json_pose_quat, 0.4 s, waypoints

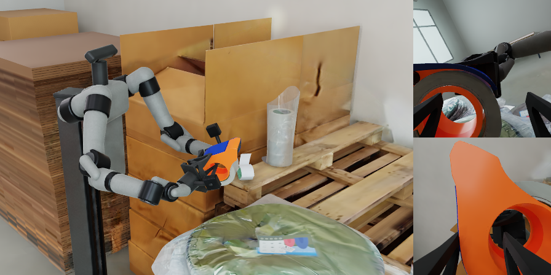R 529 -241 271, 36 86 36, 33 24 -91, 43. L 495 -160 253, -10 -96 25, -91 -2 -42, 87. Camera 1008 -1587 874, -32 88 -34, 94 35 0
{"right": {"position": [0.529, -0.241, 0.271], "rotation": [0.786, -0.564, 0.051, -0.249], "gripper": 0.043}, "left": {"position": [0.495, -0.160, 0.253], "rotation": [0.455, 0.300, -0.534, 0.647], "gripper": 0.087}}

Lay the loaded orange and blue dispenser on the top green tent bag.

{"right": {"gripper": 0.000}, "left": {"position": [0.498, -0.181, 0.243], "rotation": [0.453, 0.302, -0.531, 0.649], "gripper": 0.088}}
